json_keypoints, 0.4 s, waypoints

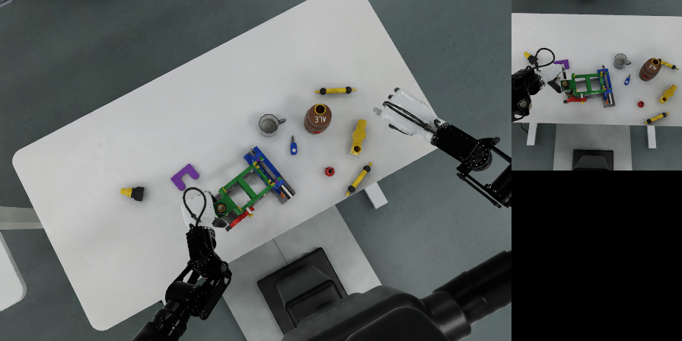R 408 -352 254, 4 38 -92, 93 33 18, 32, tips -67 131 180, -67 178 195, -65 125 143, -84 131 131, -103 137 120. L 419 120 143, -14 -51 -85, 98 4 -18, 41, tips 38 108 195, 41 181 210, 45 124 155, 66 127 146, 87 134 139. Camera 343 54 1395, 9 -5 -99, -48 -88 0
{"right": {"points": [402.5, -397.2, 365.2, 383.3, -360.4, 249.6, 431.8, -343.3, 258.8], "thumb": [-67.2, 131.3, 180.1], "index": [-66.6, 177.8, 195.3], "middle": [-65.3, 125.0, 142.6], "ring": [-83.9, 131.1, 130.7], "little": [-102.6, 137.3, 119.6]}, "left": {"points": [435.1, 181.1, 244.8, 448.8, 120.8, 137.4, 388.4, 118.5, 148.6], "thumb": [38.2, 108.0, 195.2], "index": [40.7, 181.3, 209.6], "middle": [45.5, 124.2, 154.6], "ring": [66.3, 127.2, 145.6], "little": [86.8, 133.9, 139.3]}}

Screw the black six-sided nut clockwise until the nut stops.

{"right": {"points": [403.7, -397.3, 365.2, 382.4, -361.5, 249.3, 434.1, -343.0, 258.9], "thumb": [-67.0, 132.9, 179.3], "index": [-66.9, 175.9, 195.2]}, "left": {"points": [433.7, 179.6, 244.7, 427.5, 118.4, 141.2, 407.8, 117.5, 144.8], "thumb": [38.4, 112.0, 195.0], "index": [41.5, 173.5, 209.6]}}
